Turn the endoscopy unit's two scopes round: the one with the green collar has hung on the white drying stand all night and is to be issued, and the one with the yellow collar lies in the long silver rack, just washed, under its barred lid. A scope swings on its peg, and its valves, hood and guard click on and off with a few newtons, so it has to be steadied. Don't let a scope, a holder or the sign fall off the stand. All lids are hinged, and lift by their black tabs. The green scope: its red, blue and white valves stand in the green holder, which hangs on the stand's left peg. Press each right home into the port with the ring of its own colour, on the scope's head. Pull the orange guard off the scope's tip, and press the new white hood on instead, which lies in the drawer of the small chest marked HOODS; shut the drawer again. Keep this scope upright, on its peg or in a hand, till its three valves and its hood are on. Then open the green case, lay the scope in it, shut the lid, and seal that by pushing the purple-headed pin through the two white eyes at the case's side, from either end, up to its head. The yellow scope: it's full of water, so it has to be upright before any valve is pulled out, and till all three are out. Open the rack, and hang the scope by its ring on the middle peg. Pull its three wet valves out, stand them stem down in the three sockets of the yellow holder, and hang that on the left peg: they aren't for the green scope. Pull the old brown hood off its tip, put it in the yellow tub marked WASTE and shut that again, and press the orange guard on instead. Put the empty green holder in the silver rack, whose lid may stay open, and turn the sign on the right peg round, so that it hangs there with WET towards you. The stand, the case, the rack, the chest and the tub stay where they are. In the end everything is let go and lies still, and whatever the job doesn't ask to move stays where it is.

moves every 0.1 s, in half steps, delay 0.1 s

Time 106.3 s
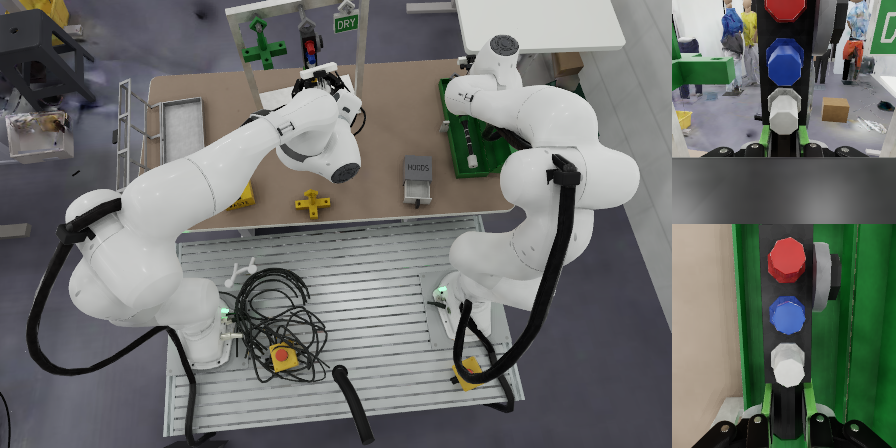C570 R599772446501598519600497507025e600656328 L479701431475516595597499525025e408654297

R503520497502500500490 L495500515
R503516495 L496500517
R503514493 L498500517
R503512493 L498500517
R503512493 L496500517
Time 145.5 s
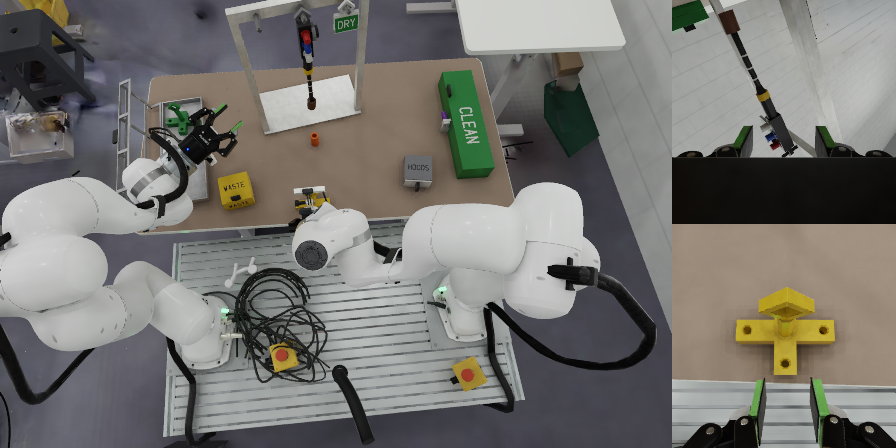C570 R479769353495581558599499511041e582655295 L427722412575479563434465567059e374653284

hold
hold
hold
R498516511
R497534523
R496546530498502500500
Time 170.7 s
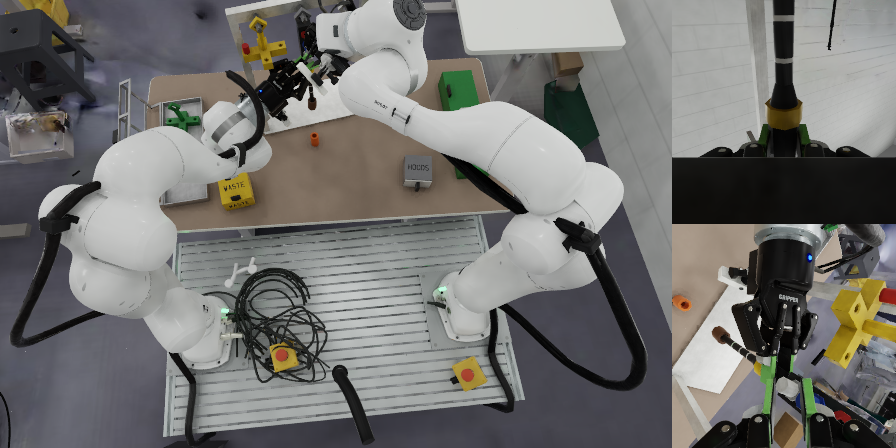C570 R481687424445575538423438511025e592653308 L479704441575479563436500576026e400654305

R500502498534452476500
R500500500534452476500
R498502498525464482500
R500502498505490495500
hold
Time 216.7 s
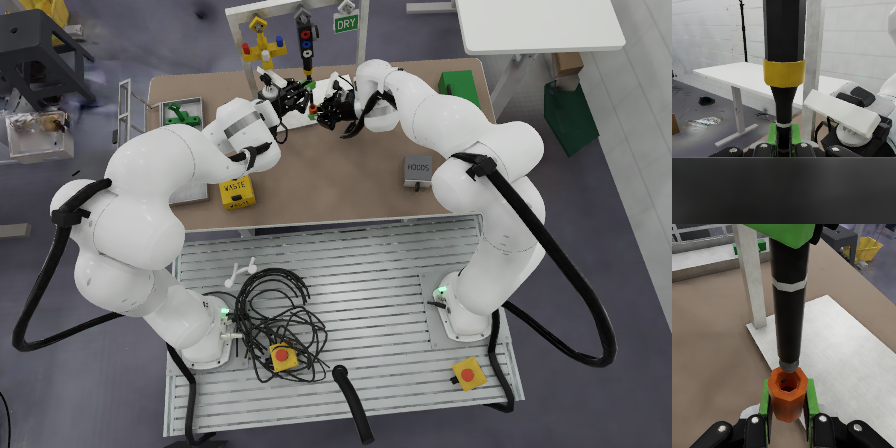C570 R475762440413545521523499597028e570666338 L479726442573514567568500427013e403655307

hold
R500488502
R498476502502500500490
R498472500
R502480498
R502488498
R503486497
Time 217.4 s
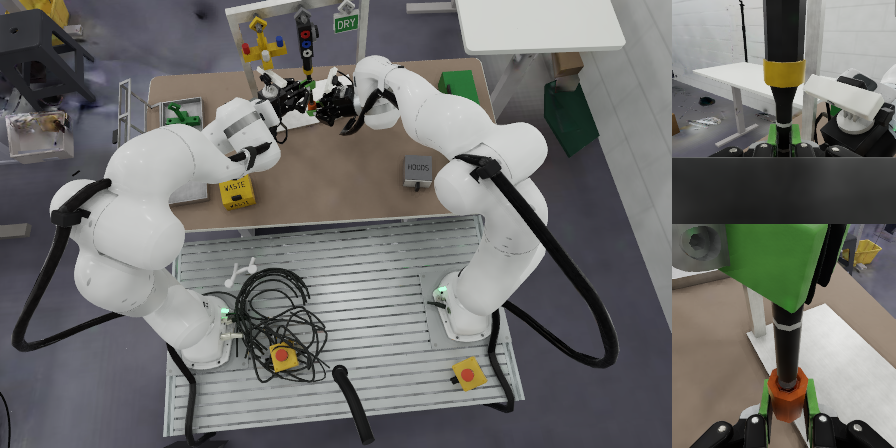C570 R475757440413544521523498597028e571665337 L479726442572514567568500427013e403655307

R502482498
R502484498
R502484498
R502482500
R502480500
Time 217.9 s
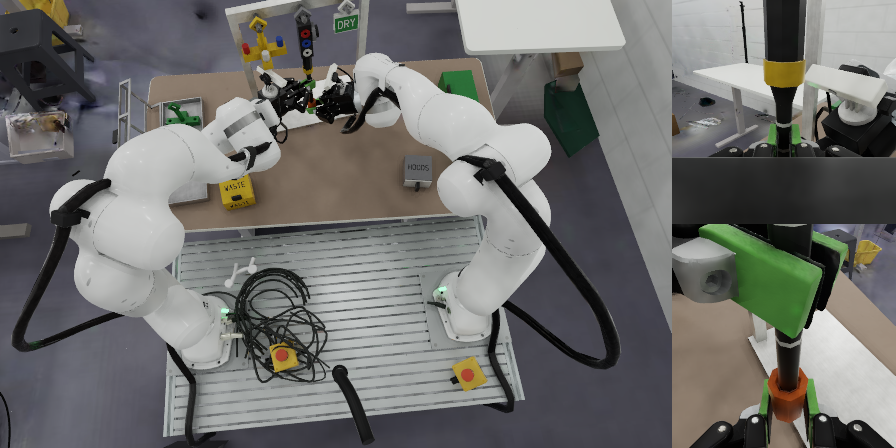C570 R474753440413544521523498597028e571664336 L479726442572514568568500427013e403655307

R502482500
R502486498
R502486500 L500504500
R500488500 L500506498
R500488500 L500506500
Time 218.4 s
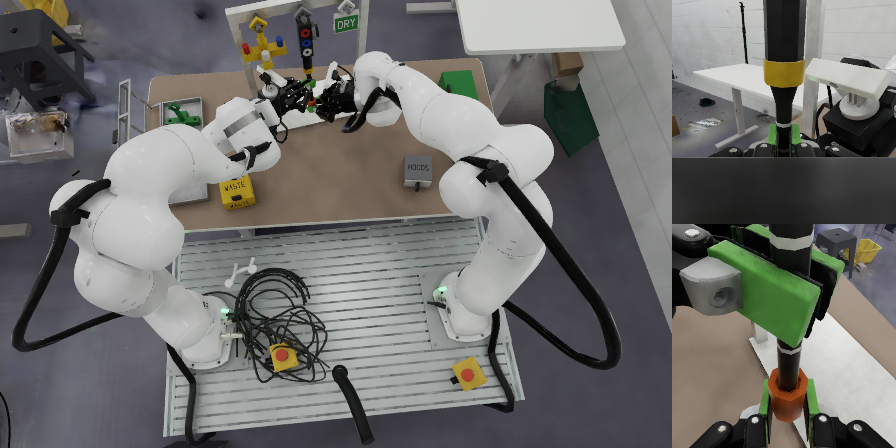C570 R475752440413545521523498597028e572663335 L479725442573513567568500427013e403655307

R500488500 L500506500
R500486500 L500504500
R500488500 L500504500
R498490500 L500506498
R498492500 L500510498
R496492501 L500510498
R498494500 L500510498
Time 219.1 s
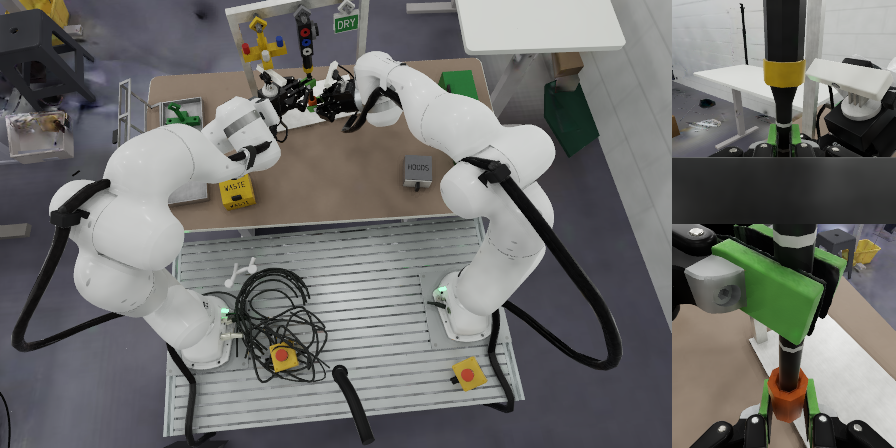C570 R475751440413545522523498597028e573663335 L479725442573513568568500427013e403655307

R498494500 L500512498
R498496500 L500514498
R498496500 L500514498
L500514498
L501514496
L501516496
L501516496
L501516496
R500502500 L501516496
R500506500 L501516496
R500510500 L501516496
R500514500 L501516496
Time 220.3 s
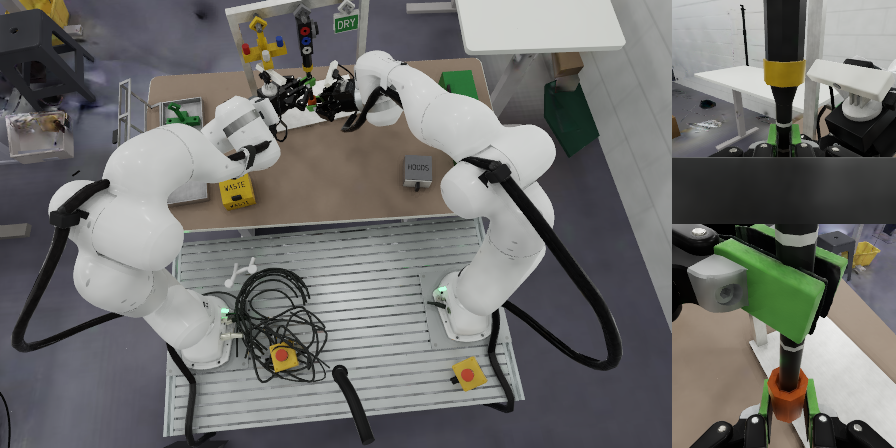C570 R475751440413544522523498597028e573663335 L479724442572513568568500427013e403655307

R502516500 L502516498
R502516502 L502512498
R502516502500500498522 L502512498
R502514502500500498522 L502510498
R504514499500500498522 L502508498498502502526
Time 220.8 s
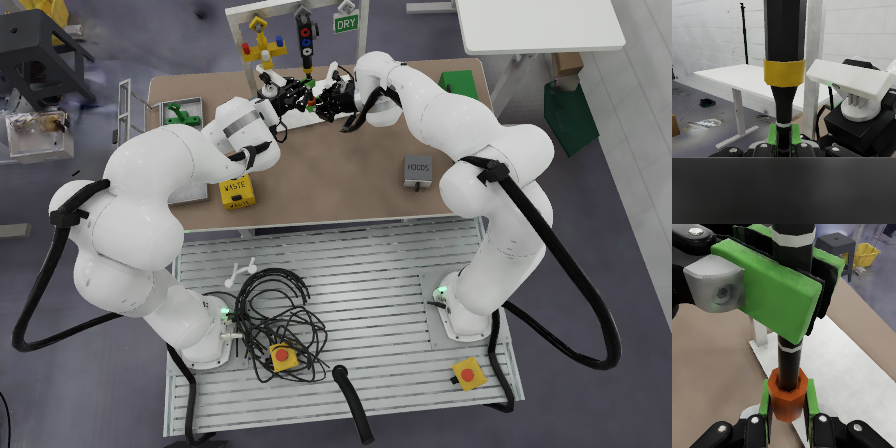C570 R474749441412542522523498597040e573663335 L478727442572514568568500427014e403655307

R510526498499500494514 L504498501500502500526
R540538487498500492505 L502496502500502500526
R566534483499500494500 L503490503502500498517
R575508479 L500492502502500498508
R566492477500496498500
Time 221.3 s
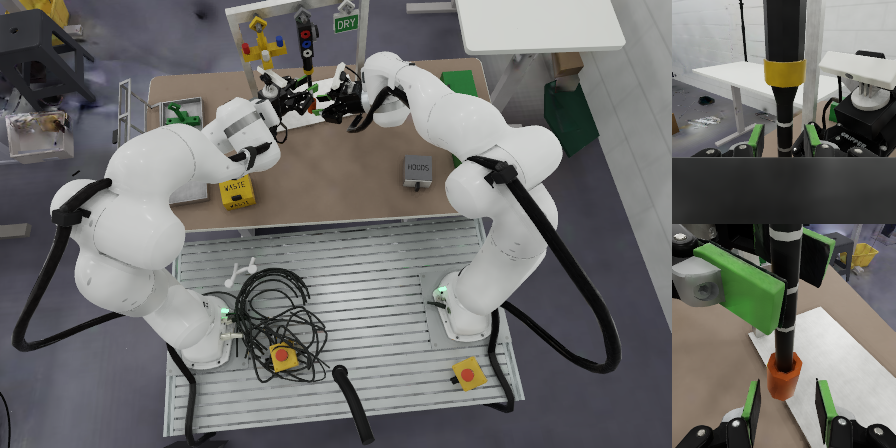C570 R485749438412542522523497597050e578660332 L479726442573514567568500427040e402654305

R554484477498490498500 L483498479500500500500
R550478478496488501500 L468496460496500501500
R553470482498488500500 L483508444486504503500
R550472478498488498500 L510520446479506505500
R548472477498488498500 L532536452475506506500
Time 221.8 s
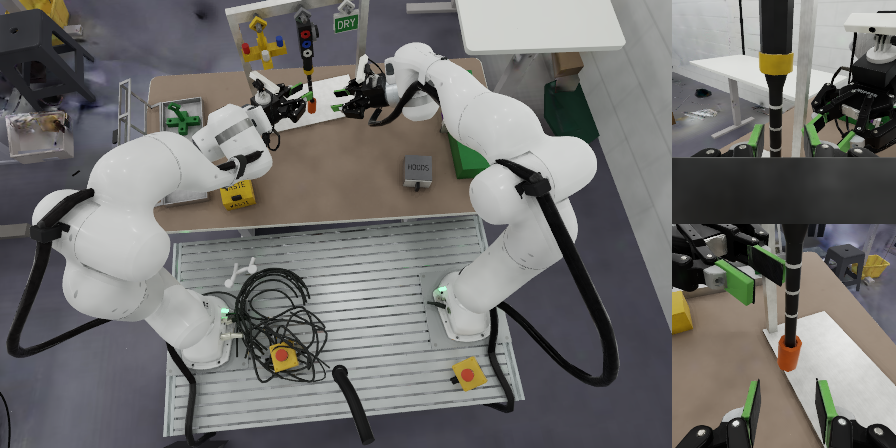C570 R497737434409540513513498599050e587656325 L477730431574523563566493425040e399653301

R551472480498488500500 L534536451473504506500
R551472480498490500500 L532536450471506507500
R549470481496490501500 L532532450471506507500
R547470481496488499500 L531528454473504506500
R549470481498488498500 L533524454473502506500
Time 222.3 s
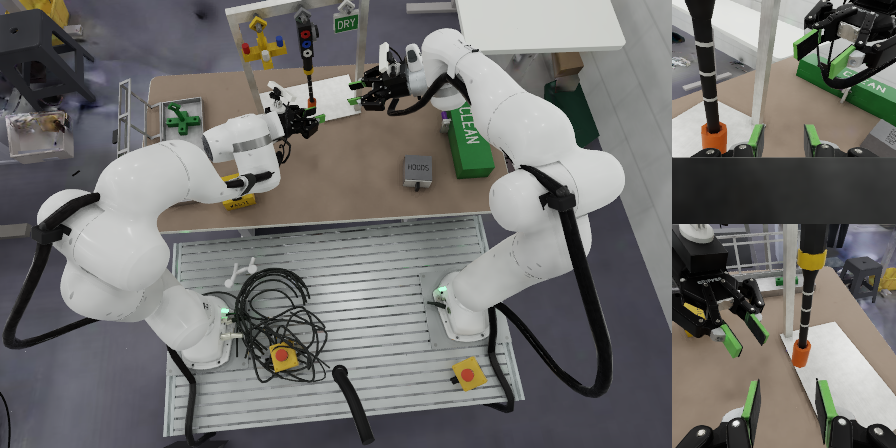C570 R508726430407537504504498600050e594654320 L485739420574541553564479426040e400653299

R547470483498490500500 L532508462473500508505
R545470482498492500500 L530498471474496510505
R546470485498492498500 L530476481476492510521
R546468485498492498500 L529470485478490511516
R529490491498494498500 L517476494488494509515
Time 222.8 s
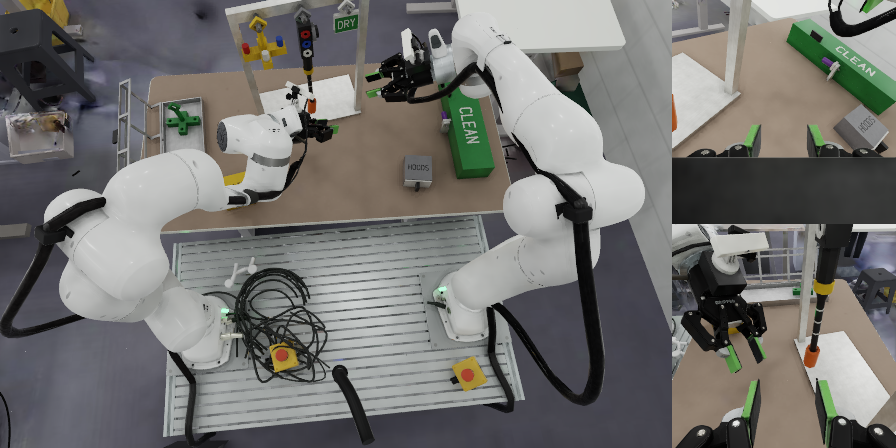C570 R520712426406535496495497600050e599653315 L494736412568559545570468436058e401652297

R529490491498496498508 L512474499490492509521
R515502495497498497508 L508476500491490506515
R531482491498496498506 L515464501492490508512
R519498494 L510474500493492506500
R529486493496496499505 L510468506495486507509
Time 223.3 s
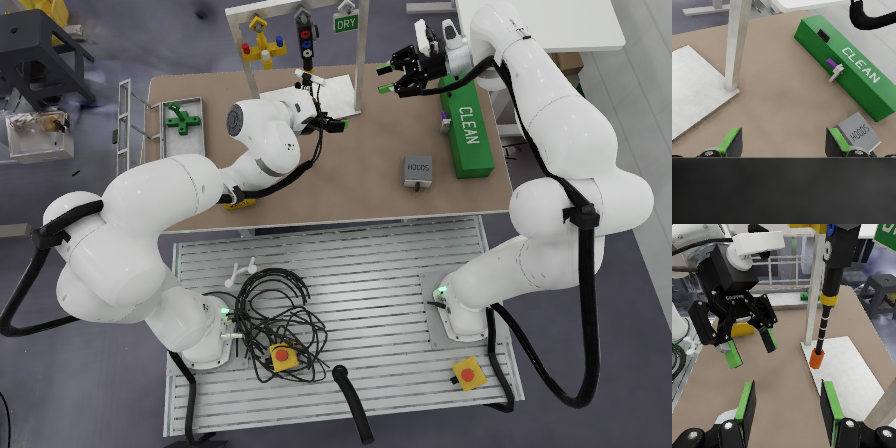C570 R525705424406534493492497600058e601653313 L497729413560565546577468444077e401652295

R518500496497498497505 L507472505499488506509
R531484491497498497505 L512466506500486508506
R519498494 L505476505499488504500
R529484491498496498506 L507466511503484505500
R518500498498498498506 L504474509503486505500
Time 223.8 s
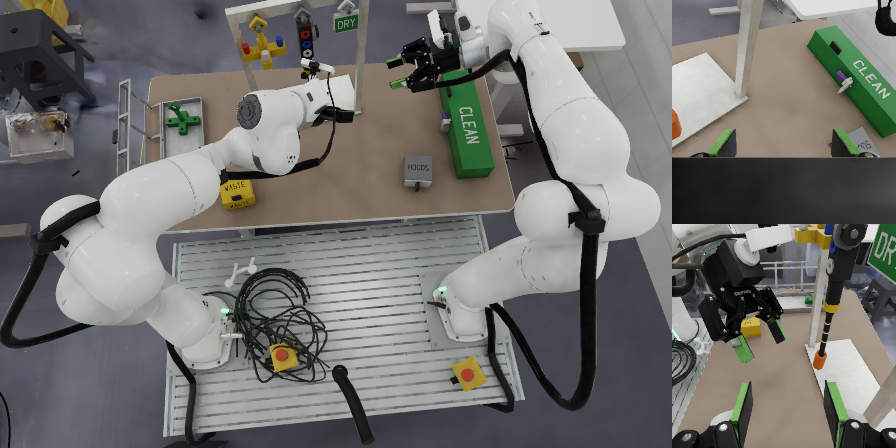C570 R531698422406533491490498599067e603653311 L500721415551567553584473454084e401652294

R528486496498498498500 L509466510506482507500
R518498496 L504474509503486505500
R529482491497496497505 L505466513510482506500
R520498496497498497505 L501474512507484505500
R528484496498498498500 L504462518514476507500
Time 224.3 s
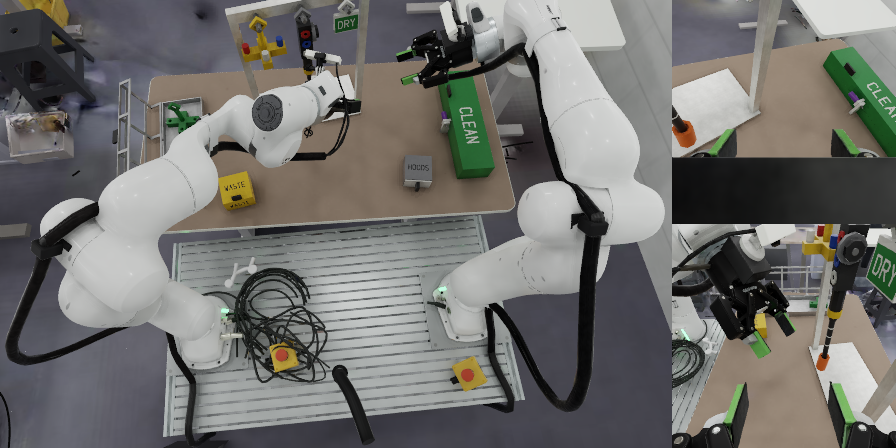C570 R536691421406533489487497599074e604653309 L501713418539566564591479465084e403652293

R535476492498498498505 L505448523516470509500
R547462489498496498505 L509434531523464509500
R535476492498496498510 L511434532523464509500
R518496498495498497506 L513444532521468510500
R511506502497498497505 L511444532521468510500
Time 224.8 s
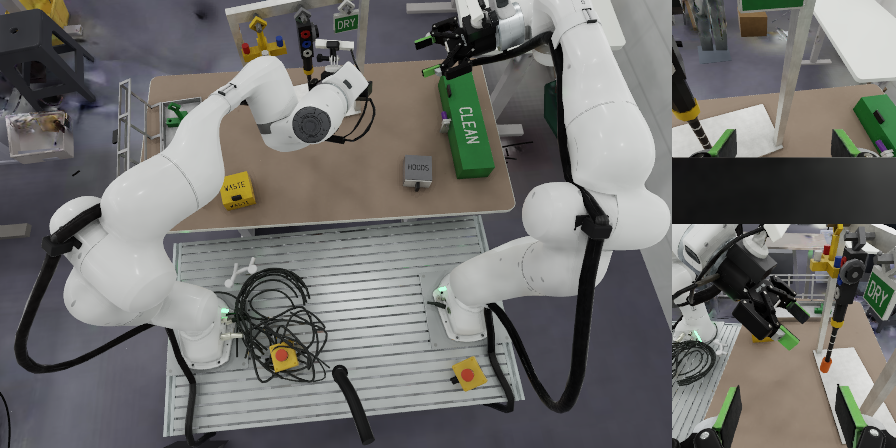C570 R544682418406533486485497599085e605653308 L503697424512554583599492491084e407654297

R515500501 L511440530520466508500
R515502501 L512440528520466508500
R511506502 L512442528518468508500
R506510501 L508466519512482506500
R507512503 L506476519509486504500
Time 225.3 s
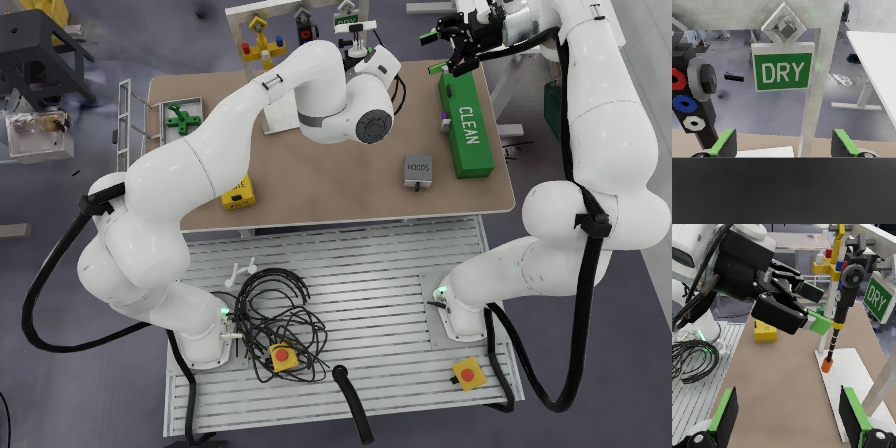C570 R546679418407533486484497599085e606653309 L505684430487541590599498515084e413657308

R505512503 L499472521511484504500
R505512503 L507470521511482504500
R503514503 L507490521505490503500
R503516503 L497498523
R503516503 L494500520502498500500
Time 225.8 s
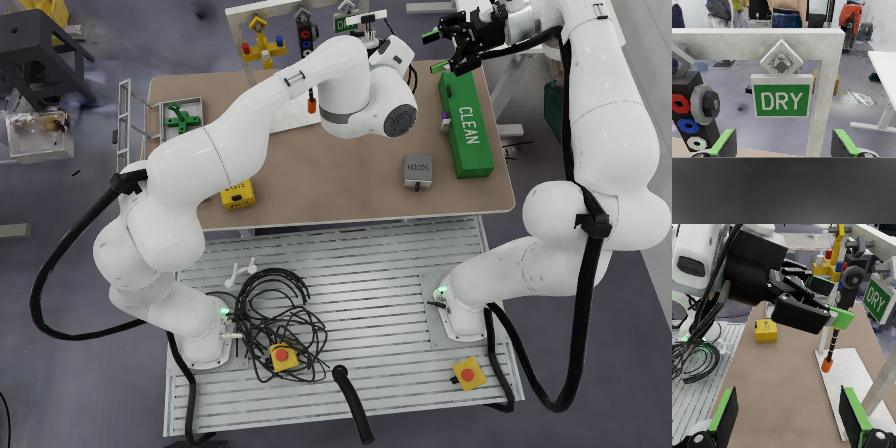C570 R547679418407533486484497599085e606653309 L505680435477535591597500524084e417661314

R503516503 L499500515
R500510502 L499504515
R500506500 L497502515
L497500515502498502500
L500502510
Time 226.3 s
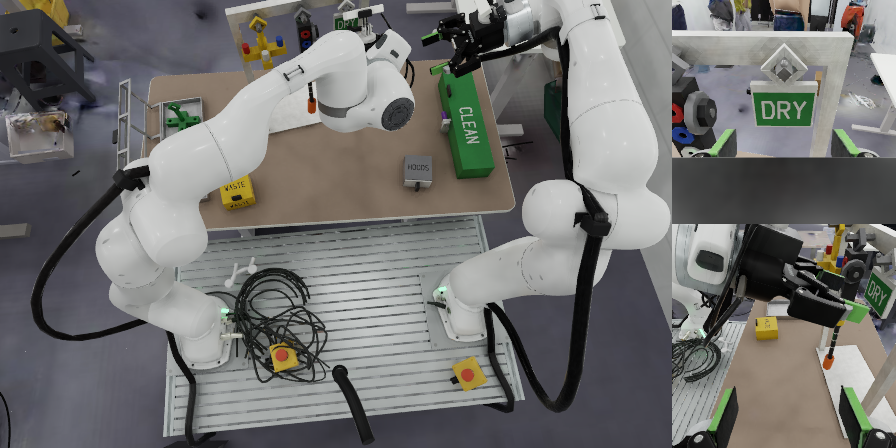C570 R547680418407534486484498599085e606653309 L504681439476534591597500525084e418661316

L501502506
hold
hold
hold
hold
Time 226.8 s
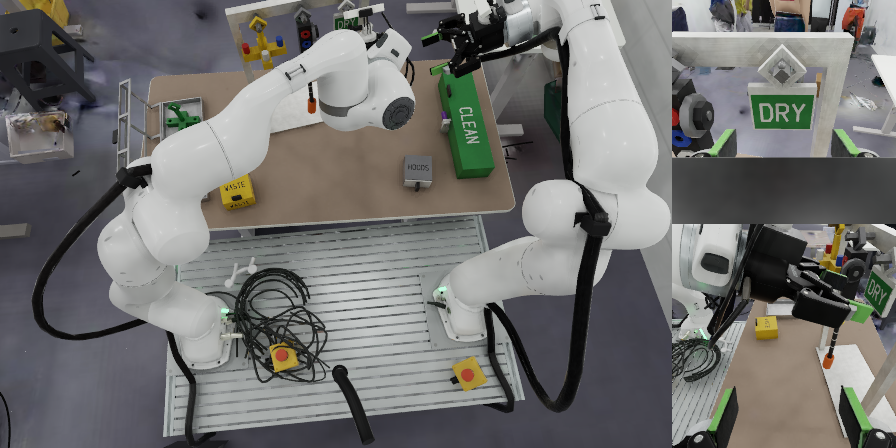C570 R547681418407534486484498599085e606653309 L504681439476534591597500526084e418662317

L496504511
L495506524
L495510532
L496510530
L498504517
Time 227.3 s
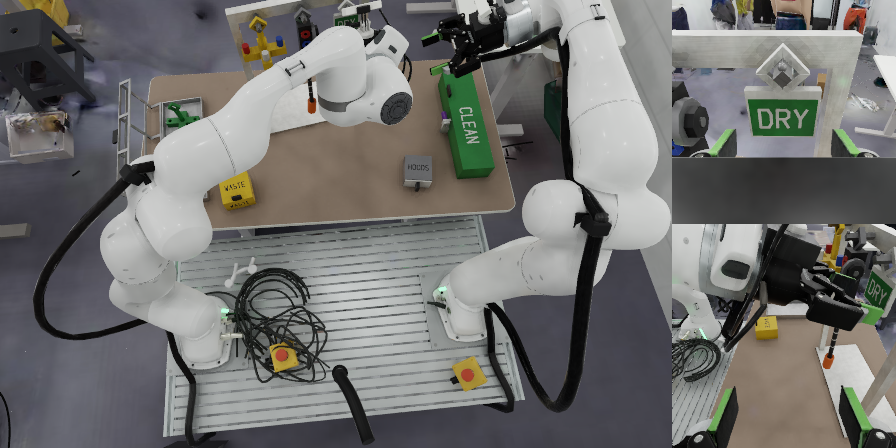C570 R547681418407534486484498599085e606653309 L503683444475534591597500526084e419663319

L499502513500502498500
L497504515
L496508517
L499506513
L501500506500500500460
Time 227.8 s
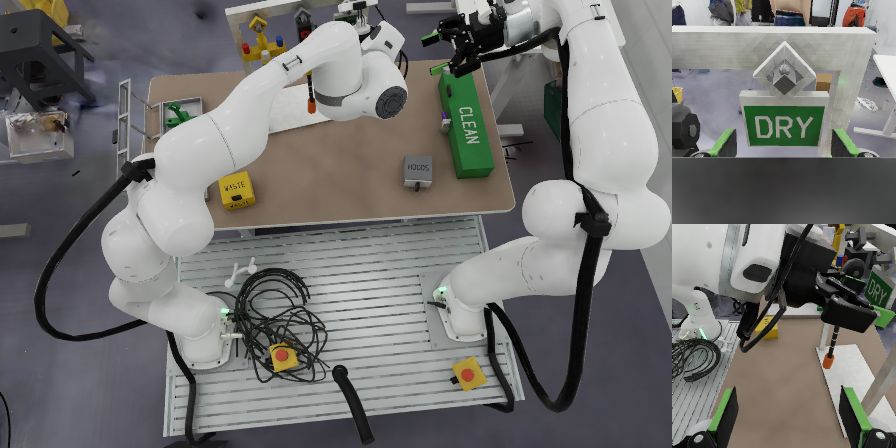C570 R547681418407534486484498599085e606653309 L502684448476534591597499526084e419664321

L500498502500500500460
L500500502498500500460
L500500500500500500460
L500502500500500500460
L500502500500500500460
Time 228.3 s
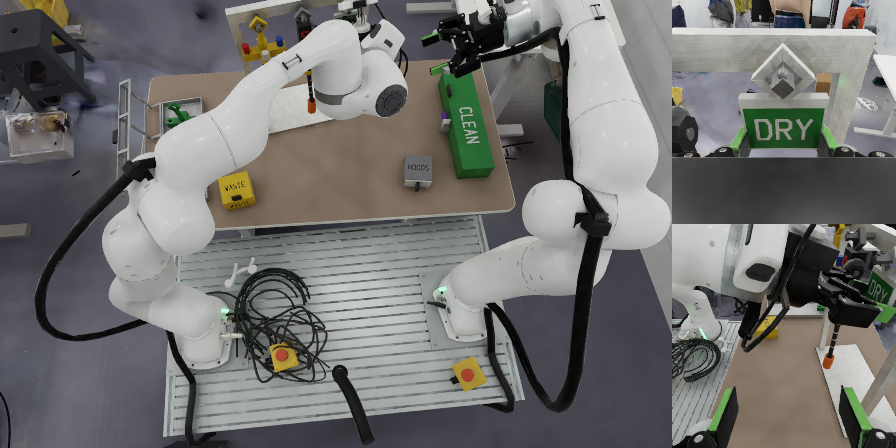C570 R547681418407534486484498599085e606653309 L502684448476534591597499526062e419664321

L500502500500500500460
hold
L500496500
L500492500
L500488500
L500486500
L500492500
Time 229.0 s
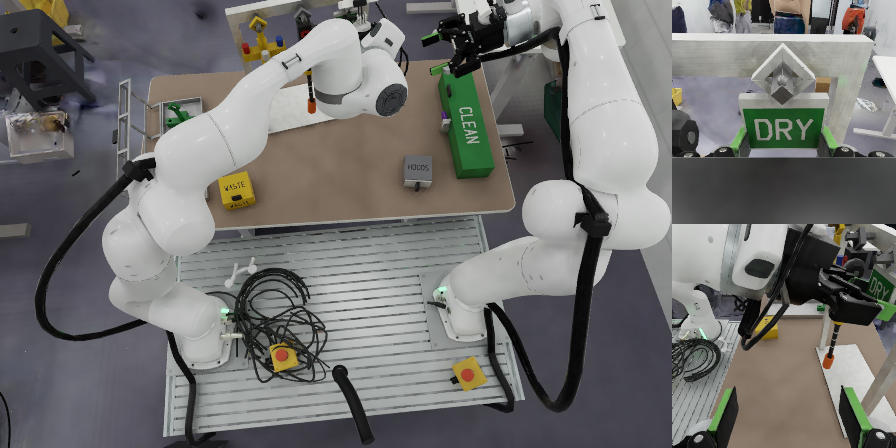C570 R547681418407534486484498599085e606653309 L502682448476534591597499525062e419664321

hold
hold
hold
hold
hold
hold
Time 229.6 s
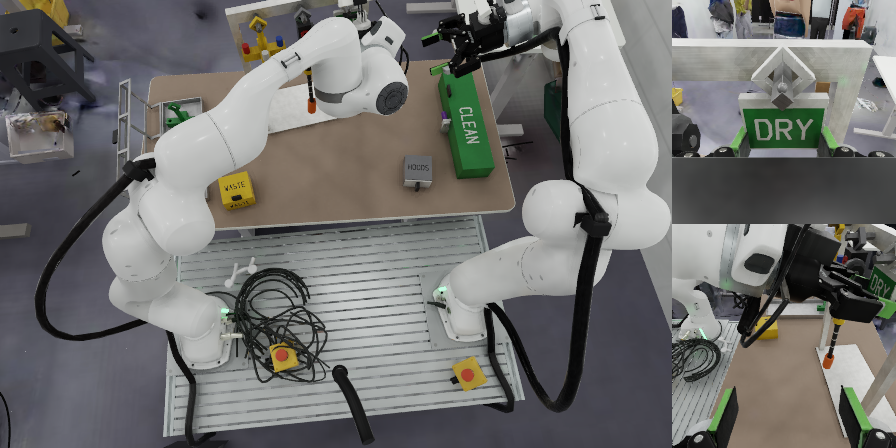C570 R547681418407534486484498599085e606653309 L502682448476534591597499526062e419664321

hold
L502500489
L505500478
L506500470
L502498471
L502500473498500500490
L504500472
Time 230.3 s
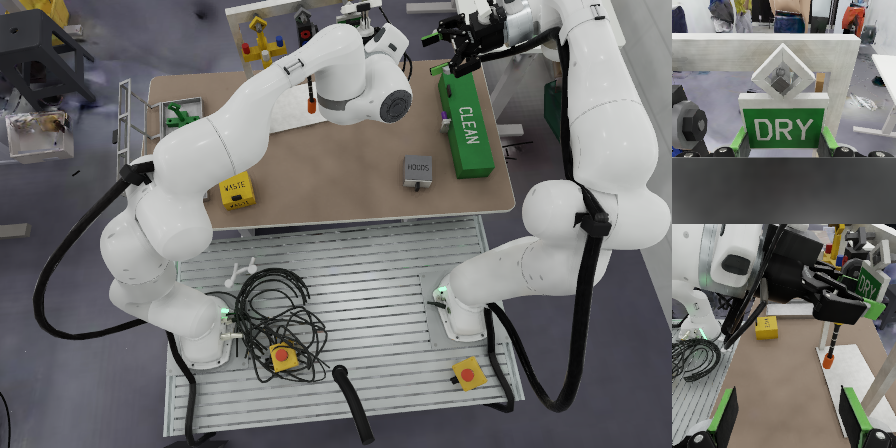C570 R547681418407534486484498599085e606653309 L504682442476535591597500525062e417662316

L507500457496506501490
L508502445496514501490
L502504454494524501490
L496508472490532502490
L495510485488536501490
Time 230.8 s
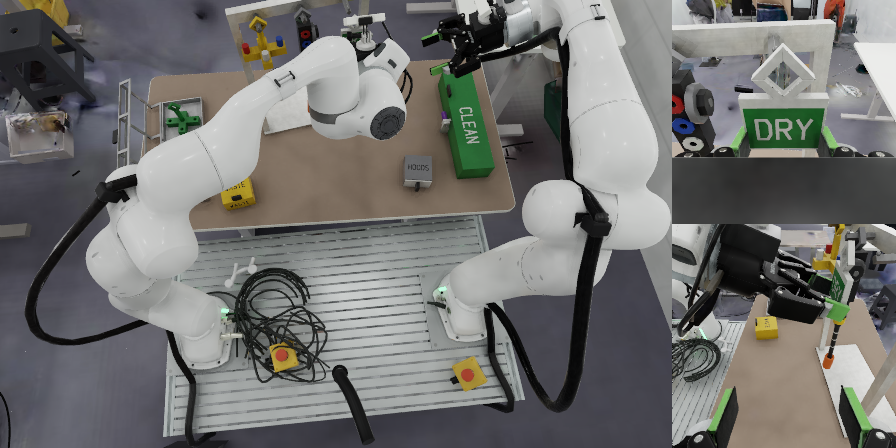C570 R547681418407534486484498599085e606653309 L506682432491540591600502509062e413657308

L494508483488534501490
L496510480488534503490
L496510482488536503490
L495508485488538501490
L494510481488536501490
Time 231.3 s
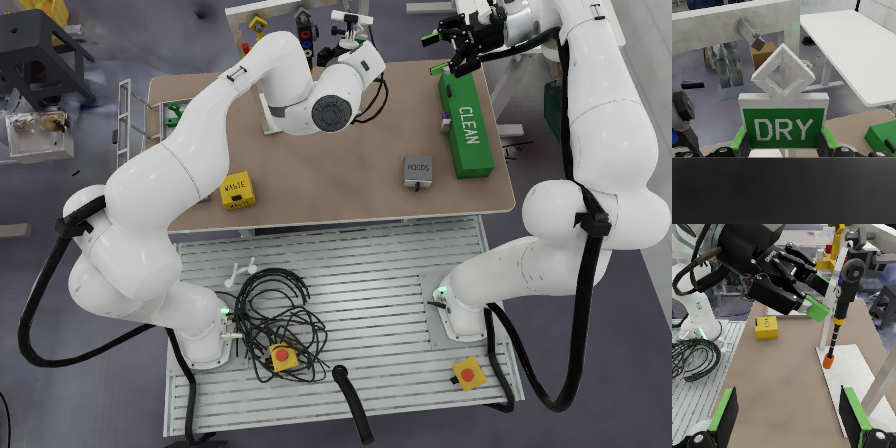C570 R547681418407534486484498599085e606653309 L506684429520549585597503475062e406653298

L496510480490536502490
L496510480490536502490
L494508481491536498490
L493508479491536498490
L493508477495536497490
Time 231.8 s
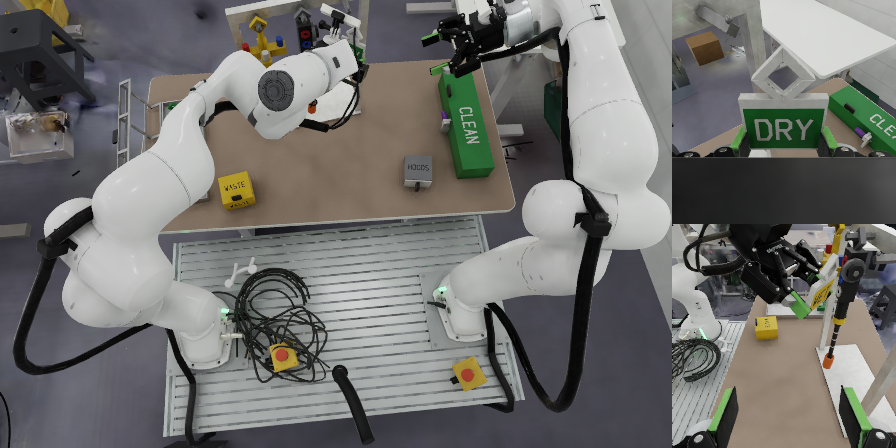C570 R547681418407534486484498599085e606653309 L505686425545556570584501446062e403652293

L496506480495532497490
L495504487499524496490
L495504487499526496490
L494504481501532496490
R470500496 L491504479502534491490
